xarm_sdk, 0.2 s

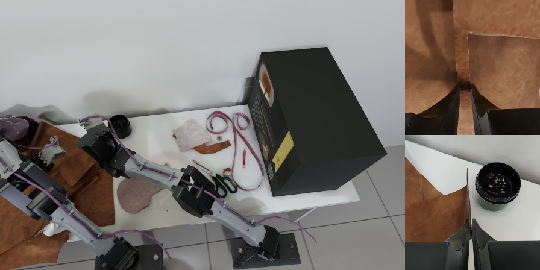R 410 320 139, 86 36 -36, 40 -91 5, 2. L 283 563 61, 9 -14 -99, -72 -70 3, 13. Camera -90 -13 948, 51 -3 -86, -7 -100 -1
right.set_servo_cartesian([410.1, 319.8, 138.6, 172.4, -68.6, 30.9])
right.set_gripper_position(22)
left.set_servo_cartesian([283.3, 563.3, 61.0, 178.1, -9.5, -45.5])
left.set_gripper_position(131)

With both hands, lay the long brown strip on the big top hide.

right.set_servo_cartesian([409.9, 322.4, 119.2, 177.9, -67.3, 25.9])
right.set_gripper_position(0)
left.set_servo_cartesian([283.7, 568.8, 70.7, 179.1, -9.4, -46.0])
left.set_gripper_position(0)
